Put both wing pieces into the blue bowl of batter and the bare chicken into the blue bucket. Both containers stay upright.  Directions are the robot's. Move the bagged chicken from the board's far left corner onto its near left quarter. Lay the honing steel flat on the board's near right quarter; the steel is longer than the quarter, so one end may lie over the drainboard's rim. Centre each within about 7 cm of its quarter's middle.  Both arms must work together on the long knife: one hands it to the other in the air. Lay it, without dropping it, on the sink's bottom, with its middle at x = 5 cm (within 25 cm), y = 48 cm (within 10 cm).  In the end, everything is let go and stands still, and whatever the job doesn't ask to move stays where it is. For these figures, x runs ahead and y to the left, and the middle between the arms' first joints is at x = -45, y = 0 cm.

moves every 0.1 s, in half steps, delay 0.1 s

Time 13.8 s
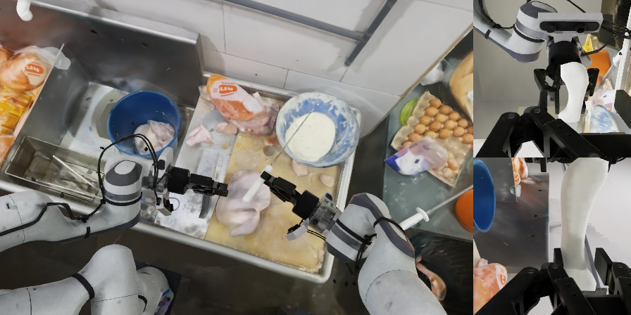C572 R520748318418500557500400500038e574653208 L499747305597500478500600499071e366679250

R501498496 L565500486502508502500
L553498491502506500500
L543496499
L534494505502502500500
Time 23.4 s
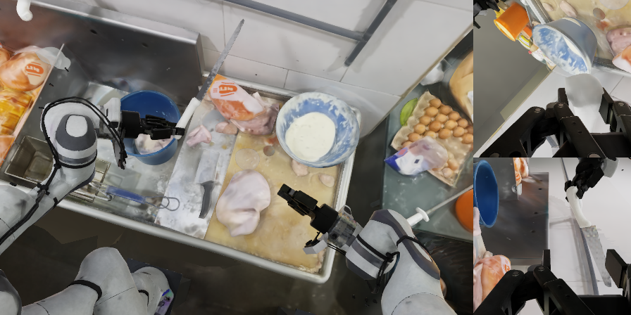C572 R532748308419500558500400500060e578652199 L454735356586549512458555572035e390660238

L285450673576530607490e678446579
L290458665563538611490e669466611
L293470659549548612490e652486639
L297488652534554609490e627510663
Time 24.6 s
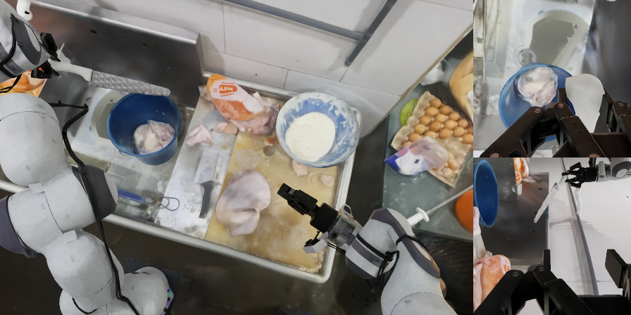C572 R532748309419500558500400500060e578652200 L356742402494599511519490598035e413670285

L319592534482550520490e396622588
L333584521484546514490e398618567
L351576511488540509490e404610549
L374566504491534506490e416600536
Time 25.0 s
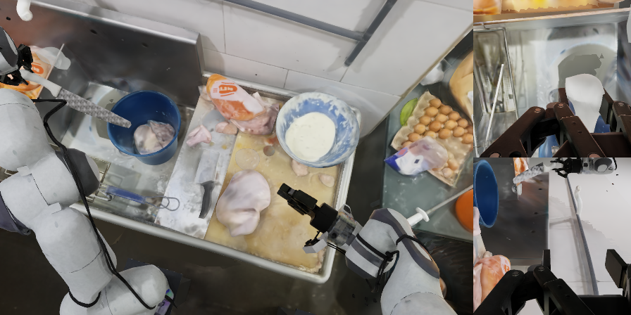C572 R532748309418500558500400500060e578652200 L330754400488599504536501593035e400682294

L399554505493530504490e430588525
L428540509495526503490e447572520
L461524517498520502490e467556517
L489510527500516502490e485538515
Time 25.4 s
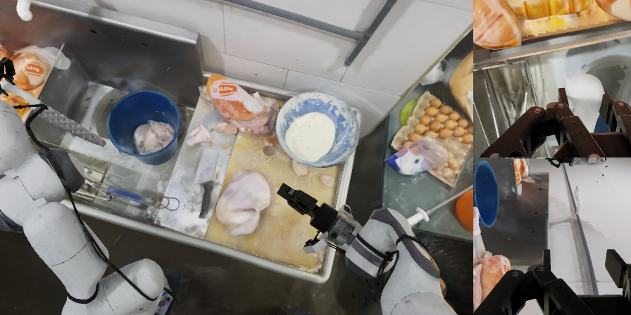C572 R532747309418500558500400500060e578652200 L312763396487599500545506589035e389692297

L508502529500514502490
L519498531500514502490
L521500530500514502490
L518502527500512502490
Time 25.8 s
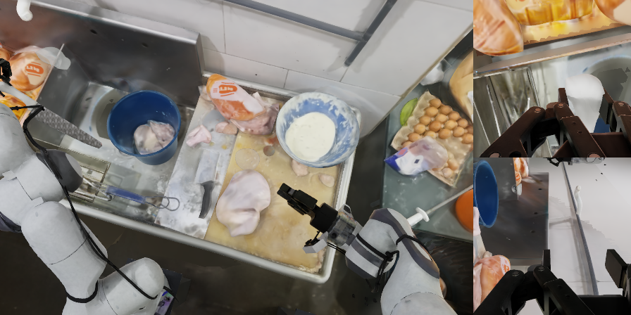C572 R532747309418500558500400500060e578652200 L309764396487599501546505589035e387694297

L516502525500512502490
L513502522498510502490
L510504518498506502490
L504504511
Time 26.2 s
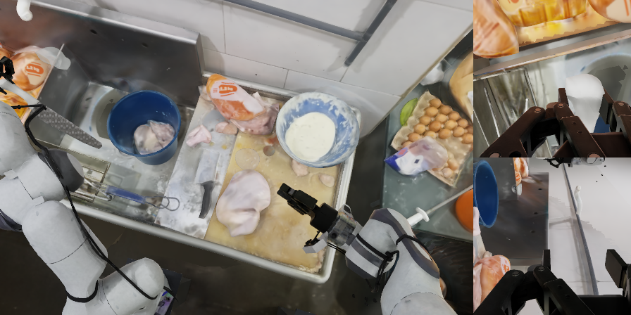C572 R532747309418500558500400500060e578652200 L311764398487599501550505587035e387695298

L499502504
L495500497
L494498493
L496496493
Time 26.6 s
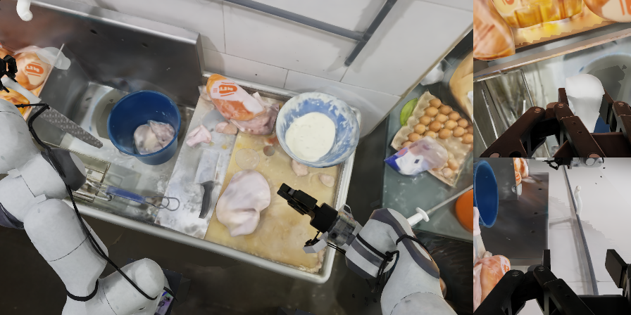C572 R532747309418500558500400500060e578652200 L312765400486599501551506586035e387697299

L499496494
L501498496
hold
L504498499
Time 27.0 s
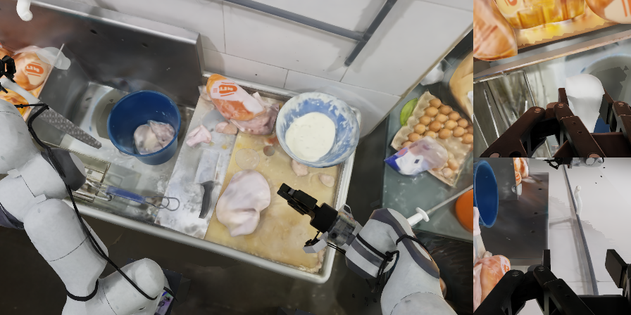C572 R532747309419500558500400500060e578652200 L311764399486599501550506586035e387697299

L504498499
L504498499
R501508496486502503500 L503528505500502500490
R502516491474506503500 L503556512500502502490
R502520489470506504500 L503568514
R501522484466508505500 L498590521501502506490
R499518478462510506500 L495600526502502508490
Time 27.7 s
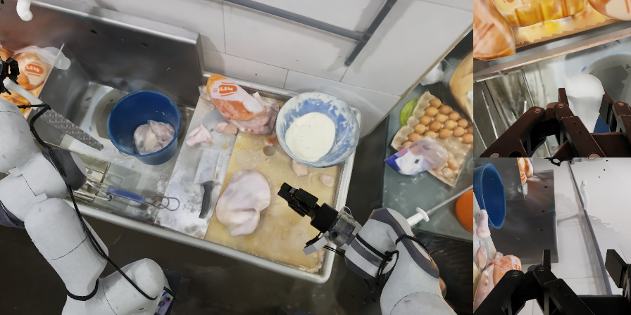C572 R533751309420505559503401512060e578652199 L312771400486599500551507586035e387699300

R499514476466510505500 L495590524504502509490
R498510472464512506500 L495592524504502509490e492530510
R500510469462512506500 L494592522502500510490e492532510
R500508469466510505500 L498578519504498507490
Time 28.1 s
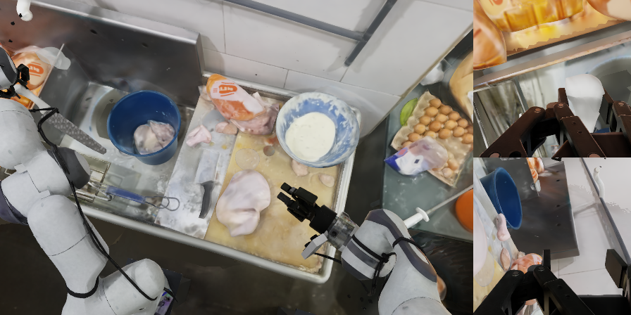C572 R533755308422514562507405530060e579652196 L312784403482598500554510584035e387703302

R500510469466510505500 L511582514502498502490
R502514469464512506500 L524586505502498498490
R502514471468510505500 L527576500
R500514469466510505500 L534580497501496496490
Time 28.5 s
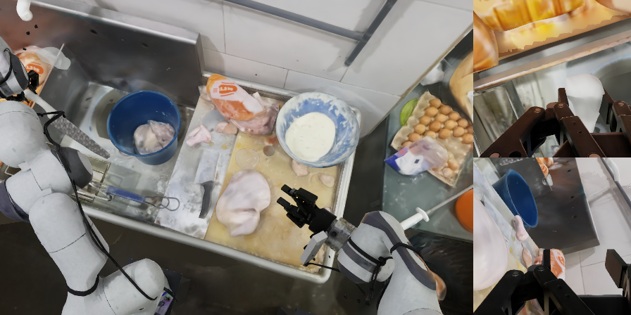C572 R534758306425522562512412545060e579652192 L314795403483598498555511583035e387707303

R502516471464512506500 L540582494499496496490
R502514471466510503500 L536572494
R502514471466510503500 L540578496499498496490e494508499
R502514469464510504500 L542584495499498496490e492512500
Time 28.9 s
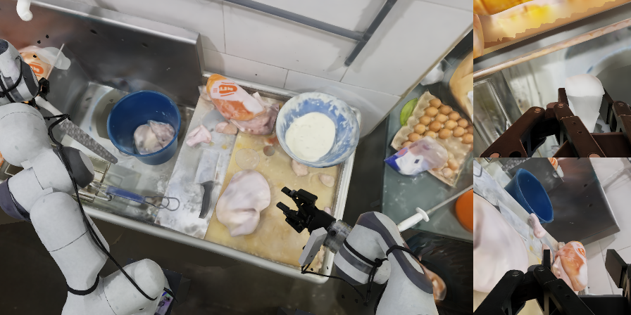C572 R534761305427530561517421559060e579652190 L319805401485599496556512582035e387709304

R502512469468510503500 L540576496
R503514467466508503500 L541580491501496494490
R503516467464508504500 L542582485498496492490
R505516466468506503500 L538570486498496492490
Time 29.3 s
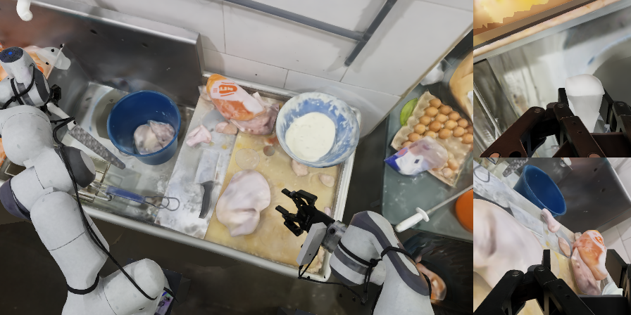C572 R534764304429538560525434571060e579652188 L325816399488599492557513581035e387711305

R505518466465506501500 L544574485498496492490
R505520466462506502500 L548576484496496493490
R505516468465506501500 L544568485496496493490
R504516472465506501500 L548574484496496493490
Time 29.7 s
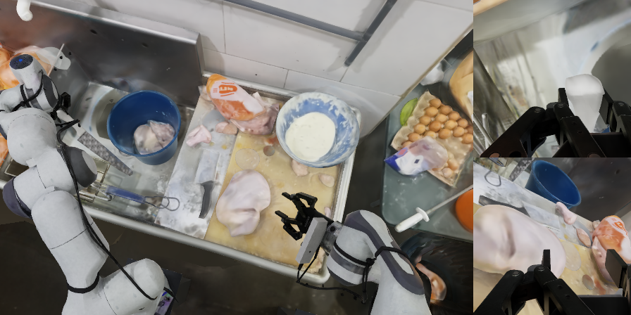C572 R534767301430544556530447579060e579652188 L330824396491599489558514580035e387713305

R507516474464506502500 L551578481496496493490
R507514476467506499500 L548570484496494493490
R506518478467506499500 L551574481494494493490
R506522480465508499500 L555576478494494491490
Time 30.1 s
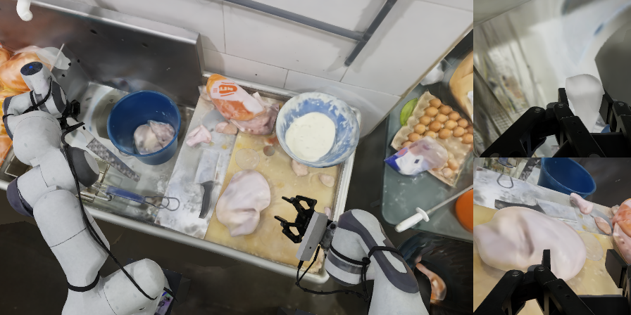C572 R534771298430552550535465587060e579652188 L336835392496599484560516579035e387717307

R504520483467506499500 L549568481494494491490e490530500
R505526485467506499500 L554572474492494490490e488538501
R505532487465506497500 L555576470489494488490
R506532491469504496500 L545566472489494488490
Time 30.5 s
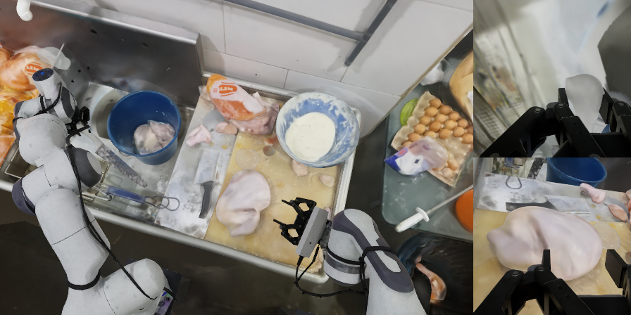C572 R534773296430556544541481589060e579652189 L343845388499598479561517578035e387721307

R505536493471504496500 L545568470489494486490
R503536495472502496500 L543572472489494486490
R501534496476502495500 L538564478489494488490
R500532498478500494500 L540572477489498488490
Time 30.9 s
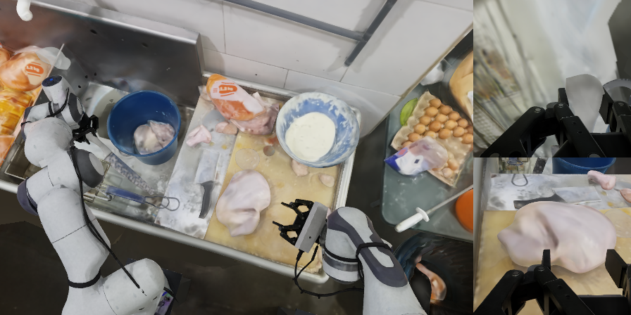C572 R534776295430560540544492590060e578652191 L349853383504596472562519576035e387726308

R498532498483500496500 L539576473489500486490
R498528498485498495500 L536570478491502488490
R488538503489498494500 L534572476491504488490
R479544507493496495500 L532568479492506490490
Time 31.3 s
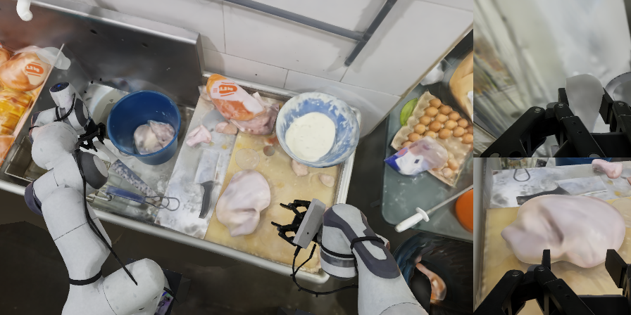C572 R533780294431562536545499589060e576652196 L354864377509593465563521574035e387735308

R473548508495496495500 L531562481492506490490
R475544509497496495500 L528552488494504491490
R486534509499496494500 L525544493496504493490e496552493
R494522509 L522538495499504494490e494542491
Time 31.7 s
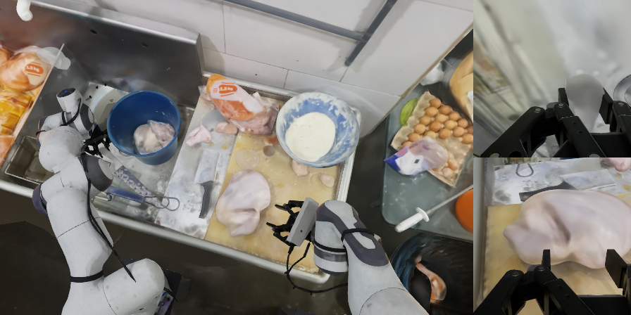C572 R529785295431564534545501589060e574652202 L357871373511591461566522571035e388741308

R500510508 L520532498
R501504506 L516528497501500496490
R501502504 L514526497
L512524499
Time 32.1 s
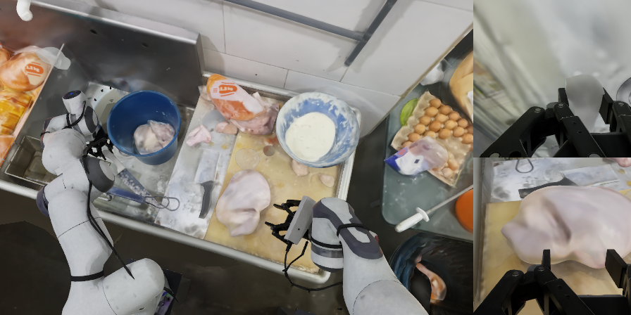C572 R529787295431565533544502590060e572652205 L359875372510591459569523569035e388745308

L513524501501498496490
L513524501
R505502503 L513522501503500495490
R505502503 L513520501
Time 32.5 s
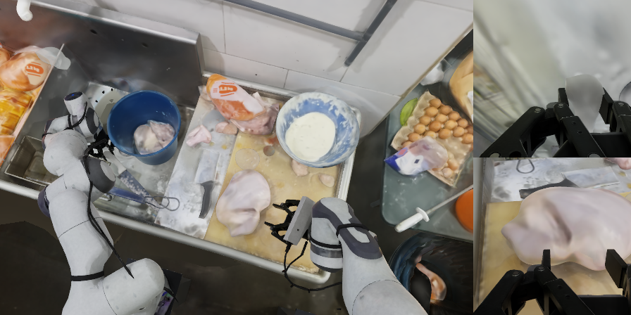C572 R528787295431565533543500590060e572652205 L359877371510590459569523568035e388746308

R507502503 L513516503
R506502501 L511512506
R504502501 L509512506
L509512506
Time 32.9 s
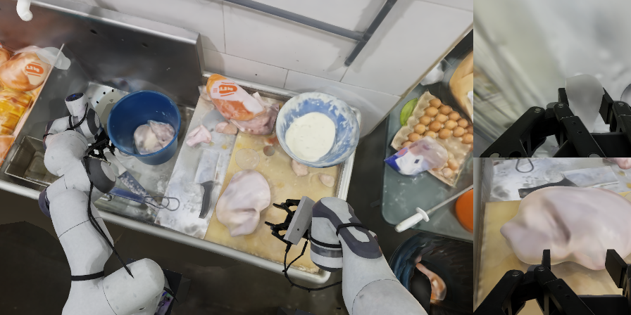C572 R529787296431565533543500590060e572652205 L360877371511590458570523568035e388747308

L509512506503498495519
L508510507503498497519
L503510503502498498519
L498506502502498500514
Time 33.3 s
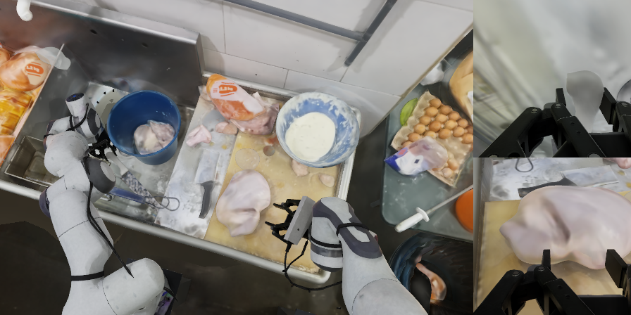C572 R529787296431565533543500590060e572652205 L361878371512591459570522568052e388747307

L498504500
hold
hold
hold
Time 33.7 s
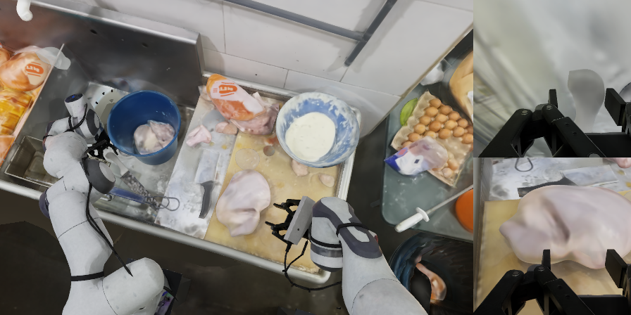C572 R529787296432565533544500590060e572652205 L361879372512591460569521569054e388748307

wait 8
L500496498
L498492498
L496486501498498500500
L495478503
L491468506498494502500
L490458508498494502500
L488448509498492502500
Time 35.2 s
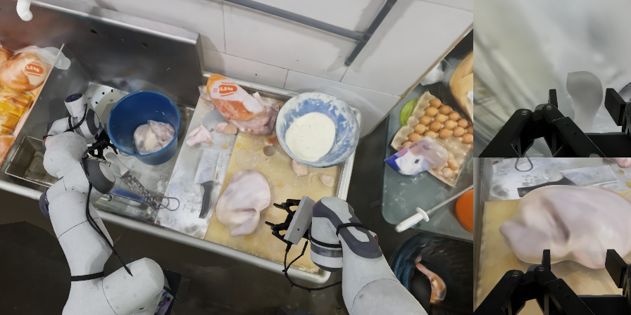C572 R529787296432565533544500590060e572652205 L360878373512591461569521569054e388747307

L487440505498490502500
L488430503498488500500
L491424498498488498500
L497414495497488497500
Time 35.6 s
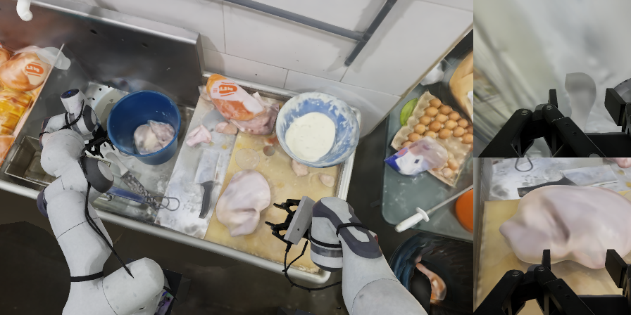C572 R529787296432565533544500590060e572652205 L358873376511592463567521572054e387745307

L501408494497486495500
L507396492496484493500e471408488
L510388492498484490500
L512376491498484490500
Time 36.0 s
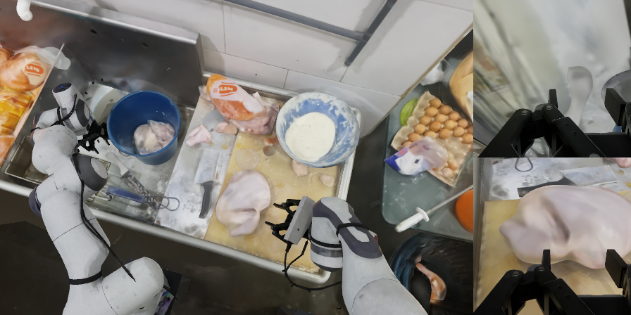C572 R529787296432565533544500590060e572652205 L356863379512593465563520575054e385737307

L508366490500484490500
L512360487500484492500
L516356486500486490500
L521354485499486488500
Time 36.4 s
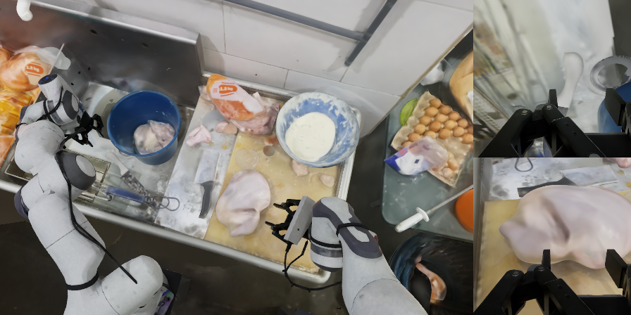C572 R529787296432565533544500590060e572652205 L354845382516594469559516579054e382724305

L523354485501486487500
L523356485501486487500
L523358483501486487500
L523360481501486487534
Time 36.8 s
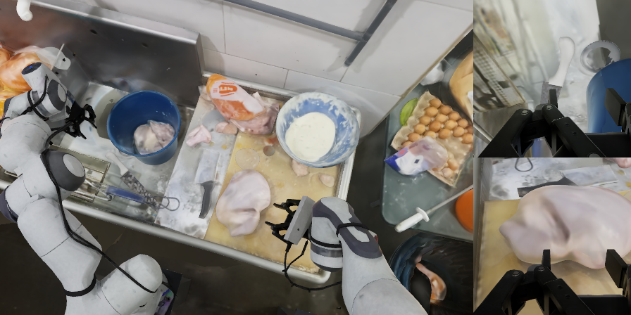C572 R529787296432565533544500590060e572652205 L354829384520594472556512582054e381713302

L523360481501486487534
L523360481501488487534
L523360481501490487522
L522398479500492490510
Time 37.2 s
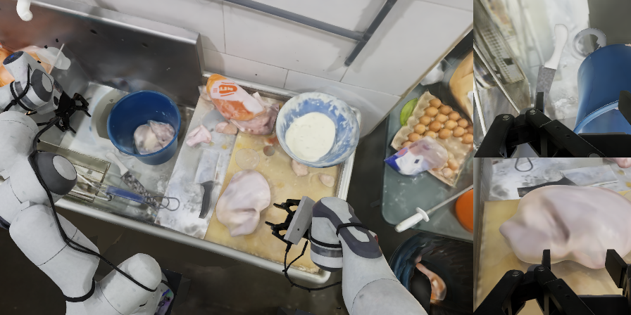C572 R529787296432565533544500590060e572652205 L355809385524594476553508584088e381702297

L522434477498492492500
L524466477496494493500
L524484479496494491500
L523488481496494491500
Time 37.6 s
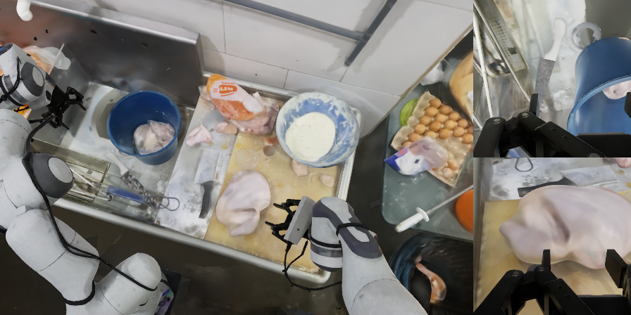C572 R529787296432565533543500590060e572652205 L355802384524594477552508585088e382698295

L519486484498494492500
L513484485499496494500
L508484488
L504486491
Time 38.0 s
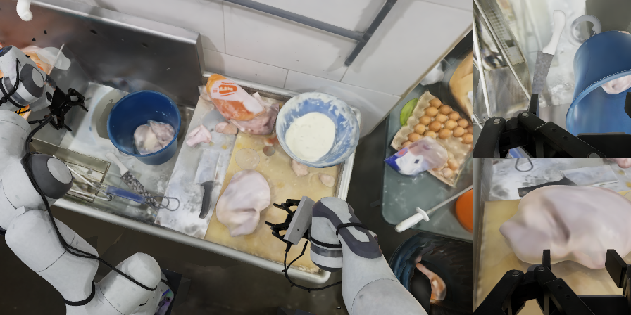C572 R529787296432565533543500590060e572652205 L357802383527593477551507586088e382697295

L503490495
L502496500
hold
L501504504
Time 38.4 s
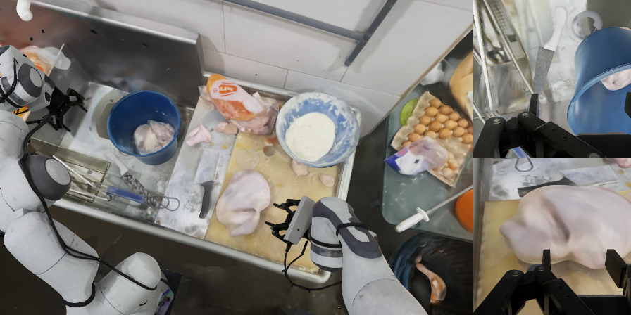C572 R529787296432565533543500590060e572652205 L357800381528593476551507586088e382695294

L499506504
L499504504
L497504505
L497504505
L497504505
L497504505
L497504505
L508504507500498500500e503504503
L537502509498494498500e512496508
L582500509493488495500e527486511
L636498506488482492500e548470512
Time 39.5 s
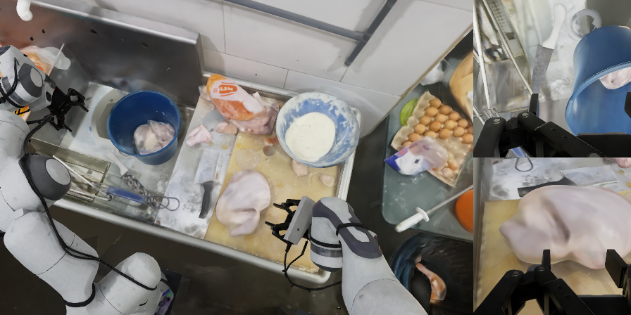C572 R529787296432565533543500590060e572652205 L360800382529593476549507587088e383694294

L687492495480476492500e568452512
L724482477474470493500e587432506
L746472454467464497500e604414496
L756466427461456500500e615402482
